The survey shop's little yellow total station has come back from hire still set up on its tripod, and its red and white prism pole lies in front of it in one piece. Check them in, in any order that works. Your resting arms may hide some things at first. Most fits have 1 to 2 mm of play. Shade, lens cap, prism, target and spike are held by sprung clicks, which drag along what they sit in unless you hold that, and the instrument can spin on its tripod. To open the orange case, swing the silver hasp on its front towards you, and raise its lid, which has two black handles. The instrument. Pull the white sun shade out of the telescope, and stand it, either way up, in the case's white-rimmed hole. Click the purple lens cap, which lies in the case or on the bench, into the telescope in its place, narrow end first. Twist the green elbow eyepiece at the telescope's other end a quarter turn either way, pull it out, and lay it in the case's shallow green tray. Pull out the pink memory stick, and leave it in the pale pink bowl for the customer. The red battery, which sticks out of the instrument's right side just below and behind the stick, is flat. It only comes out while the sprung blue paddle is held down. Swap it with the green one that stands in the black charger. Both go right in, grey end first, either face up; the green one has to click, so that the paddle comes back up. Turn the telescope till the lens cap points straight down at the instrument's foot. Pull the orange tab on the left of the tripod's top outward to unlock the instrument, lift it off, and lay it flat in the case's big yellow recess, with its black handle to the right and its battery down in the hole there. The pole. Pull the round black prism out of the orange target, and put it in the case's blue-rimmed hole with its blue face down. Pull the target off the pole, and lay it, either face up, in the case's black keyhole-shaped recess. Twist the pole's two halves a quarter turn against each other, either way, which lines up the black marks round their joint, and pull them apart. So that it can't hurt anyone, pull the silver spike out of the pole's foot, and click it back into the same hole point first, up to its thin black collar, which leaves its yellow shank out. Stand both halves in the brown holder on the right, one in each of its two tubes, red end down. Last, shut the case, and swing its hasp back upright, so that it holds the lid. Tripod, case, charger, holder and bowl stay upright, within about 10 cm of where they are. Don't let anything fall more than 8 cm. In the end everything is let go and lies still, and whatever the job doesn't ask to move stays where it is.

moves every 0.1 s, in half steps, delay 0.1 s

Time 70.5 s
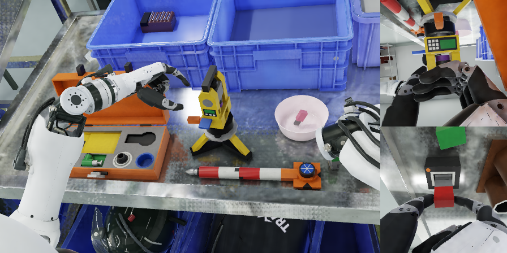C546 R556661370537592491524500597023e567607290 L465637404594528480523491597059e395648330

Re500512502 L522512499469512445519
Re502514502 L526536497467514446509
R502510496 L516528499480508467505
L508514500492502490500
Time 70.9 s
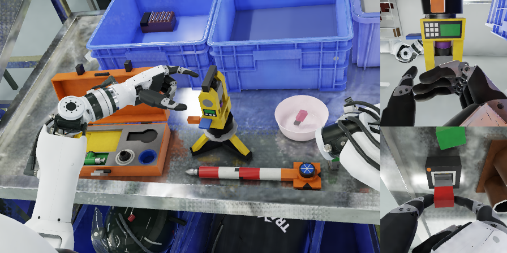C546 R556661370538592491523500597023e567608290 L468637405595491471529499596081e400652329

L504498498
L504498498
L504498498
L504498498
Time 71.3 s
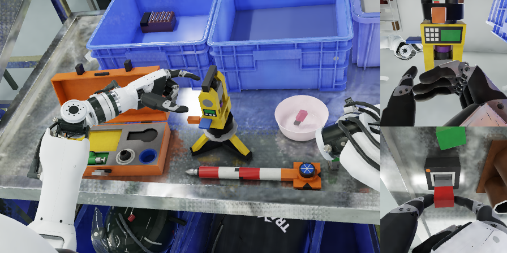C546 R556661370537592491524500597023e567609290 L468639405594486471530502595081e401653328

L504498498
hold
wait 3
R500510500 L516504495
R500520500 L530510491500504500500
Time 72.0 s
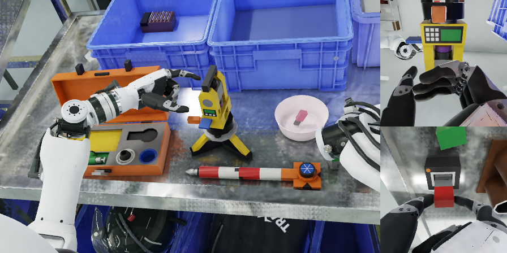C546 R556662370537592491524500597023e567609290 L469639404594485470530501595081e401653328

R500522500 L537514486
R500520500 L533514488
R500512500 L529510489
R498506500 L524510491
